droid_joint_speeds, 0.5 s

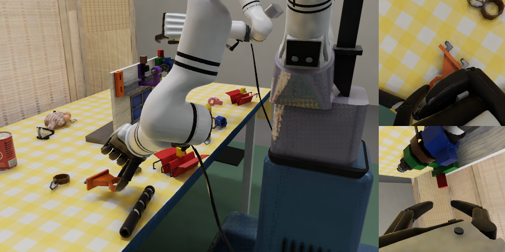R joints 85 -88 -16 -117 -31 110 -93, 462 -123 265, 74 -43 -51, 59 78 20, 27, tips -7 75 133, -6 125 140, -14 89 85, -32 88 81, -51 93 79. L joints -19 -73 1 -66 122 60 30, 320 383 34, 24 25 -94, 52 -85 -9, 33, tips 13 68 134, 15 123 141, 20 86 84, 37 87 77, 55 94 72. Camera -49 878 391, 36 -86 -35, -92 -39 0

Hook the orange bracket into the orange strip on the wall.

[0.00, 0.00, 0.00, 0.00, 0.00, 0.00, 0.00, 0.69, 0.000, 0.000, 0.000, 0.000, 0.000, 0.000, 0.000, 0.000, 0.000, 0.000, 0.000, 0.000, 0.000, 0.000, 0.000, -0.05, -0.04, 0.07, 0.19, 0.09, 0.13, -0.12, 1.00, 0.000, 0.000, 0.000, 0.000, 0.000, 0.000, 0.000, 0.000, 0.000, 0.000, 0.000, 0.000, 0.000, 0.000, 0.000]
